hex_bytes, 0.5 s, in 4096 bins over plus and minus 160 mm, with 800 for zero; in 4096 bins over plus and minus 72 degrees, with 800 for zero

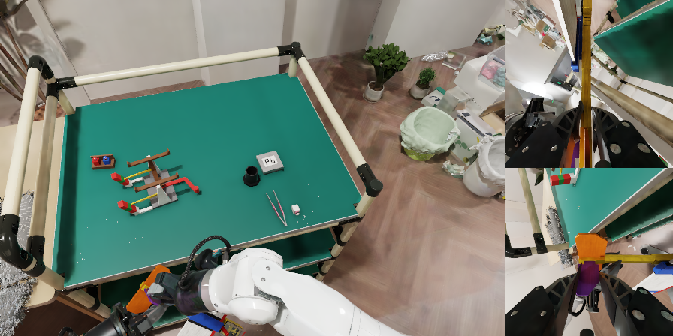R -186 694 170, -79 60 7, 59 79 -15, 35. L -185 752 176, 77 7 64, -57 54 62, 15. Camera 767, 1 82 58, 100 -1 0

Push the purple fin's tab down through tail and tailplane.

8557F7881800800800FFF7FD8067FF7FB800800FFF
